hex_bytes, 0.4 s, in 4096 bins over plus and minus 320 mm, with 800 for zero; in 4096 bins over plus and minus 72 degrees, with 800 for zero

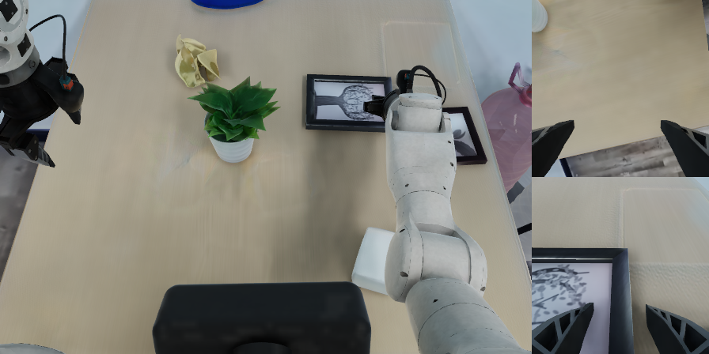R 278 827 710, 4 64 76, 100 0 -6, 46. L -320 556 415, 1 100 1, -27 1 -96, 79. Camera 847, -1 85 53, 100 1 0

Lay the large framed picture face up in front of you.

80D8048068008008006F7800800800800800800018
